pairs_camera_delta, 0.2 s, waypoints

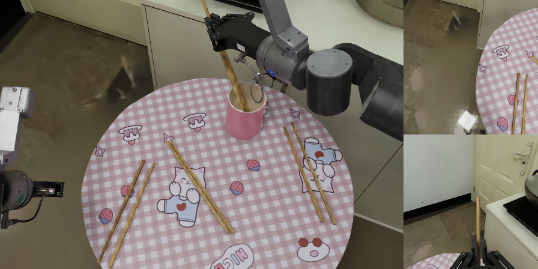R 19 -200 724, -61 -49 63, 78 -54 33, 5. L -277 98 753, 2 12 99, 100 3 -2, 14. Camera 823, 0 -53 -85

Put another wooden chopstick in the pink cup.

R: position x=+21 y=-20 z=+14 rotation rx=+5.0 ry=-4.4 rz=+0.9 grip=-5 | L: position x=+0 y=+0 z=+0 grip=+1
